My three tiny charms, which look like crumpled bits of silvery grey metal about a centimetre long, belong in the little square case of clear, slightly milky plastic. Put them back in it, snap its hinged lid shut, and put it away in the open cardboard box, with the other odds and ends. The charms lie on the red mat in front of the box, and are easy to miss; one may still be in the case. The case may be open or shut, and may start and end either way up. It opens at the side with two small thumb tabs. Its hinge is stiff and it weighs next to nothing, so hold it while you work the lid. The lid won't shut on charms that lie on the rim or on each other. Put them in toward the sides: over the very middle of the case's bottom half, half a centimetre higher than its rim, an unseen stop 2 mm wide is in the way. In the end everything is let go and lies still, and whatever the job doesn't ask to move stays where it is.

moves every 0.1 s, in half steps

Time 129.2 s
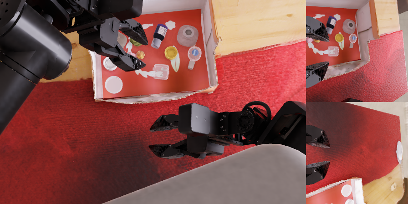C576 R497709284429571505506499600030e606649227 L494700328557582495492499400045e423640253

hold
hold
hold
hold
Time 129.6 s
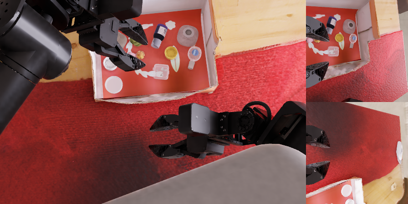C576 R497709284429571505506499600030e606649227 L494700328557582495492499400045e423640253

done
